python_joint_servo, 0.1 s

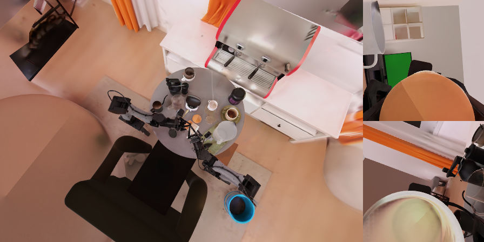R joints 84 62 28 39 37 66, 137 -73 283, 68 73 6, 30 -20 -93, 91. L joints -74 91 42 59 -5 -89, 140 -47 284, 34 -92 18, -6 17 98, 60. Camera -78 -115 1263, 22 13 -97, 51 -86 0
right.servo_j([1.464, 1.080, 0.481, 0.680, 0.640, 1.154])
right.gripper.move(0.091)
left.servo_j([-1.298, 1.593, 0.735, 1.036, -0.079, -1.557])
left.gripper.move(0.060)

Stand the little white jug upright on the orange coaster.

right.servo_j([1.460, 1.069, 0.491, 0.673, 0.637, 1.160])
right.gripper.move(0.080)
left.servo_j([-1.298, 1.593, 0.735, 1.036, -0.078, -1.557])
left.gripper.move(0.054)
